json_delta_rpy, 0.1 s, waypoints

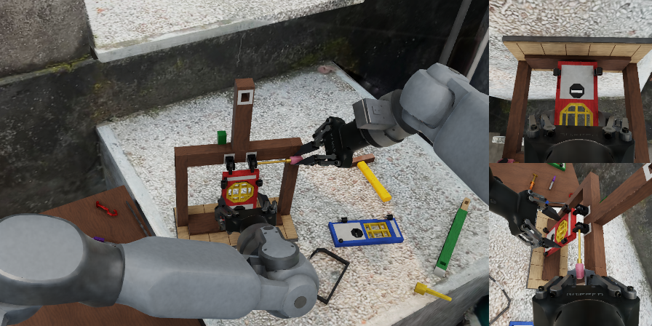R 700 -191 201, 36 55 -75, 85 12 51, 13. L 681 -86 118, 91 11 -39, -12 99 -1, 70. Camera 2 3 869, 71 -10 -69, -7 -100 7

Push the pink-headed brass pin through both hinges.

{"right": {"position": {"x": -0.5, "y": 4.1, "z": 0.7}, "grip": 0.00}, "left": {"position": {"x": 0.0, "y": 0.3, "z": 0.5}, "rotation": {"roll": 0.6, "pitch": -0.2, "yaw": 0.1}, "grip": 0.28}}
